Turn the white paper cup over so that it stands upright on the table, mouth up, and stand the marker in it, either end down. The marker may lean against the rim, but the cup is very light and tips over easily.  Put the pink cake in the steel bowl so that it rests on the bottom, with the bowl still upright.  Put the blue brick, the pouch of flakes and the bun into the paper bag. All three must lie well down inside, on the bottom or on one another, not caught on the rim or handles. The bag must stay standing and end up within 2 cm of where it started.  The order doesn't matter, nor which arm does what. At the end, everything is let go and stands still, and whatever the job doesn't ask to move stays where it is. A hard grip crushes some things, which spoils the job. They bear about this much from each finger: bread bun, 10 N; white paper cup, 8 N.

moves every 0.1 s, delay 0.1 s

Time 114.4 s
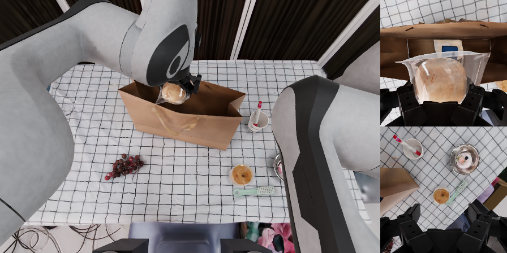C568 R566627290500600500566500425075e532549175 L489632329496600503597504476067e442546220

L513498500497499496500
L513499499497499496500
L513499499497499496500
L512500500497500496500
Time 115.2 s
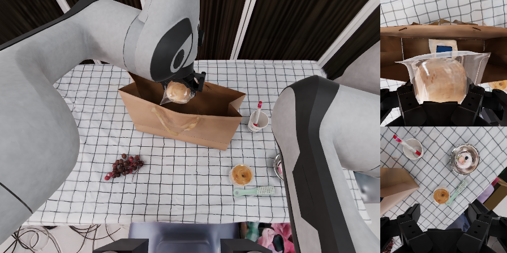C568 R566627290500600500566500425075e532549175 L493632330500600500597500477067e443547222

hold
L498499499
L499499499
L499499499
L499499499
L499499499
L499499499
L499499499
L499499499
L499499499
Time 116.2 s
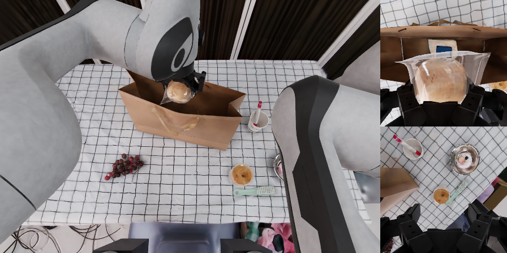C568 R566627290500600500566500425075e532549175 L493632330500600500597500477067e444547222

L499499499
L499499499
L499499499
hold
L500503499
L500507499
L502519498
L503530498
L504543500
L506552502
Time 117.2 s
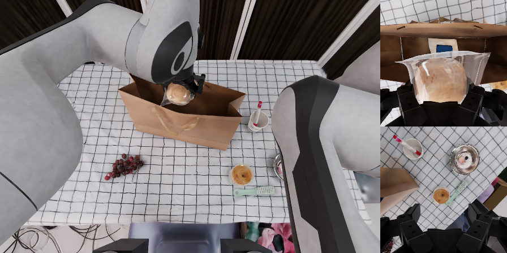C568 R566627290500600500566500425075e532549175 L492636329499600499597501477067e444547223

L506548503
L506550503
L506550503
L505544503
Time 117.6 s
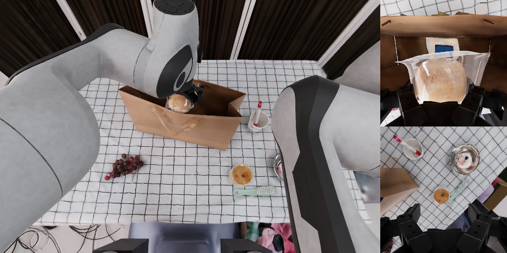C568 R566627290500600500566500425075e532549175 L493649329499600499597500477067e445548226

L505547503
L505549503
L505546503
L504548503
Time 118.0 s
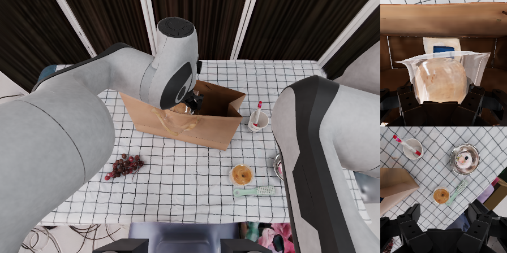C568 R566627290500600500566500425075e532549175 L493661329500600499597500477067e447550230

L504546503
L504541503
L504536502
L504531503
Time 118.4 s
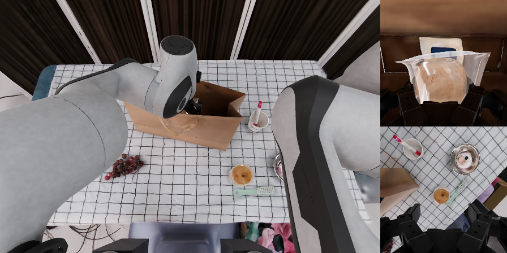C568 R566627290500600500566500425075e532549175 L493672329500600498597500477067e449553234

L504527503
L504523503
L503520503
L503519502
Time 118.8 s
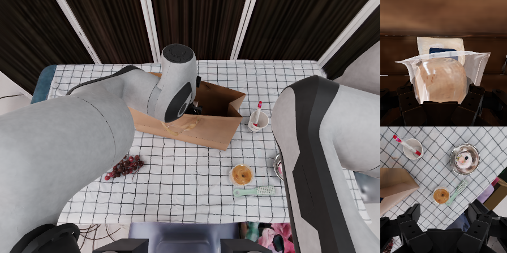C568 R566627290500600500566500425075e532549175 L493677329500600498597500477067e450554236

L503518502
L503518502
L503517502
L503517502
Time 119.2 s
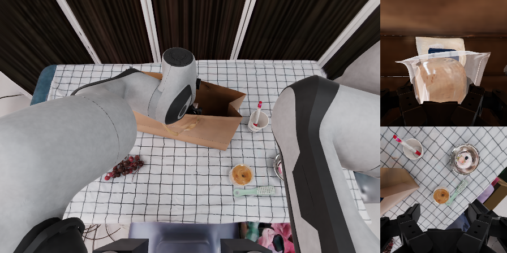C568 R566627290500600500566500425075e532549175 L493679329500600498597500477067e450555238

L503514502
L503512502
L503511502
L503510502
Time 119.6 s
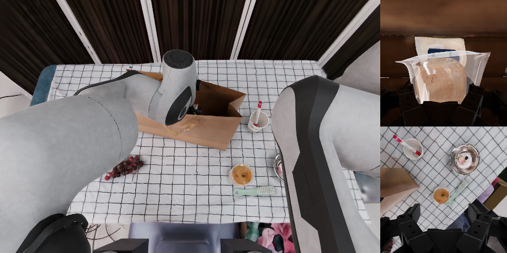C568 R566627290500600500566500425075e532549175 L493680329500600498597500477067e450556238

L503510503
L503509502
L502506501
L501503501
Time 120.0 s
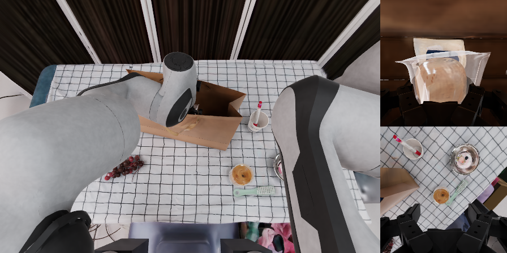C568 R566627290500600500566500425075e532549175 L494683329501600499597499476067e451556239

hold
L499498501
L498498501
L499498501
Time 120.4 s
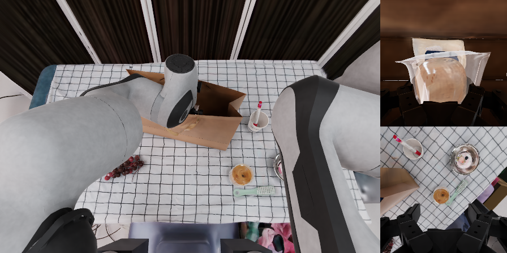C568 R566627290500600500566500425075e532549175 L494683329500600500597500477067e451556240

L499498500
L499498500
L500498500
L500498500
L500498500
L500498500
L500498500
L500498500
L500498500
hold
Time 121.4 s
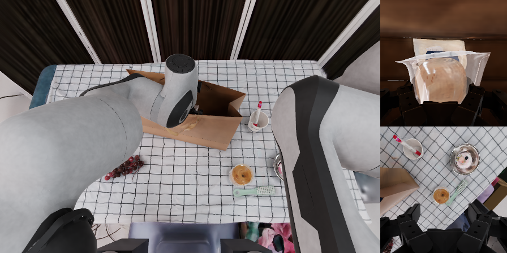C568 R566627290500600500566500425075e532549175 L494683329500600500597500477067e451556239

hold
L499499499500500500518
L499500499499500500518
L499500499499500500517
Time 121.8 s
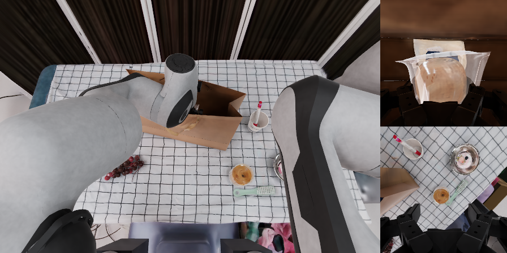C568 R566627290500600500566500425075e532549175 L494683329500600500597500477080e451556239

L499500499499500500505
hold
hold
hold
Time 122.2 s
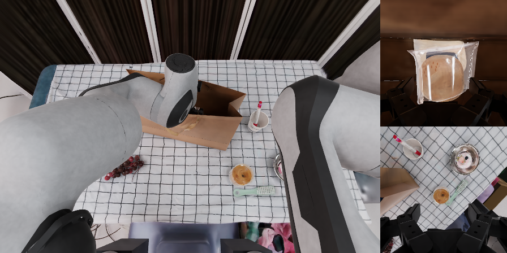C568 R566627290500600500566500425075e532549175 L494683329500600500597500477085e451556239

hold
hold
hold
hold
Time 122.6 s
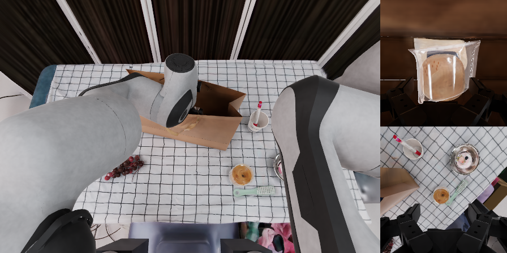C568 R566627290500600500566500425075e532549175 L494683329499600500597501477085e451556239

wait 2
L501498500
L501496500
L501489500
L501483499
L501469499
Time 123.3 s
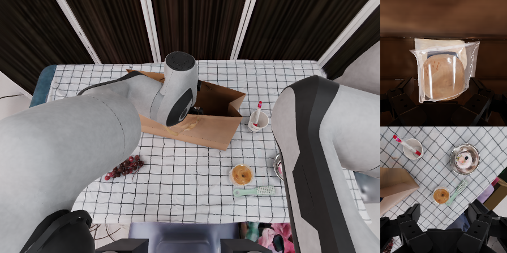C568 R566627290500600500566500425075e532549175 L494681329499600499597501477085e450555238

L501458499
L501444499
L501434499
L501426498
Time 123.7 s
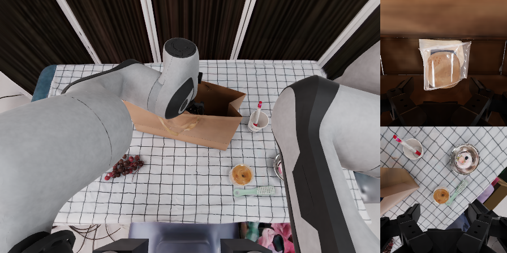C568 R566627290500600500566500425075e532549175 L494666330499600499597501477085e448552233

L501421497
L502422491
L502424486
L503433478
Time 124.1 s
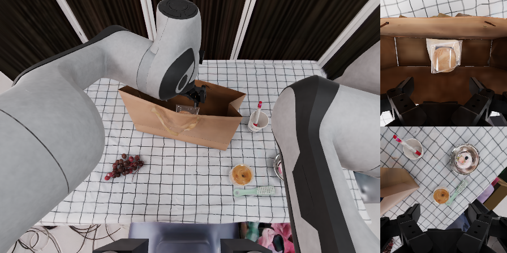C568 R566627290500600500566500425075e532549175 L493641328498600500597502477085e444547223

L504440472
L505455468
L506465466
L506479471499499497500
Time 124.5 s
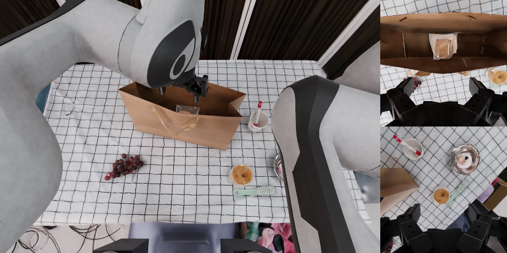C568 R566627290500600500566500425075e532549175 L493623321497600501597503476085e441544214

L506490475499498497500
L506500482499498497500
L506505487499498497500
L506507491499499497500
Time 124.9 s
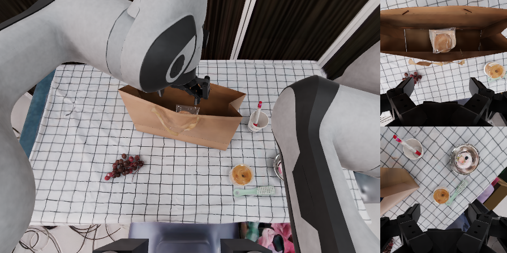C568 R566627290500600500566500425075e532549175 L493619316497600501597503476085e439543210

L506506493499499497500
L506505494499499497500
L507505494499499496500
L506504495499499497500
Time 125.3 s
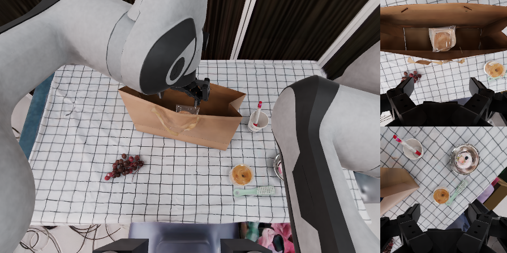C568 R566627290500600500566500425075e532549175 L493620315498600500597502477085e439543209

L504503497
L502501499
hold
hold
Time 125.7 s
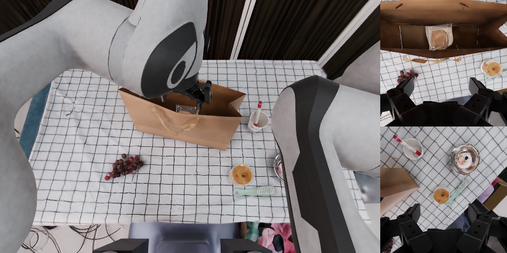C568 R566627290500600500566500425075e532549175 L494621314499600499597500477085e439543209

hold
hold
hold
hold
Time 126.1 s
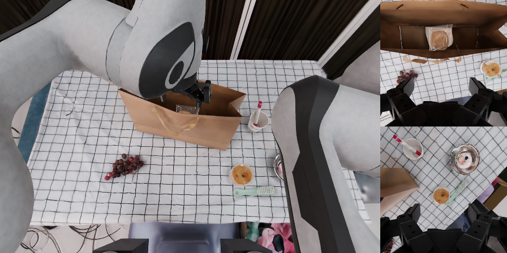C568 R566627290500600500566500425075e532549175 L494621314500600500597500477085e439543208

hold
hold
hold
hold
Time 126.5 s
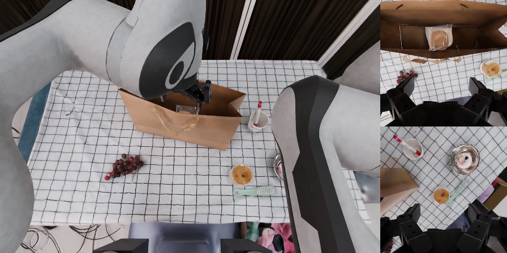C568 R566627290500600500566500425075e532549175 L494621314500600500597500477085e439543208

hold
hold
hold
hold
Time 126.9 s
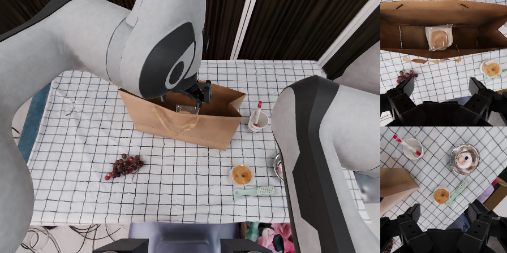C568 R566627290500600500566500425075e532549175 L494621314500600500597500477085e439543208

hold
hold
hold
hold
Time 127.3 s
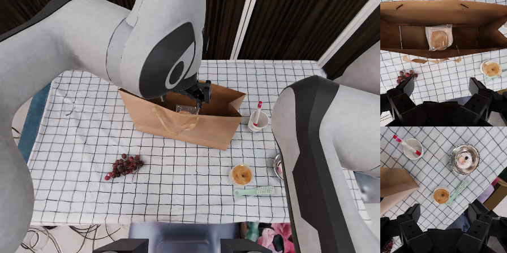C568 R566627290500600500566500425075e532549175 L494621314500600500597500477085e439543208

done
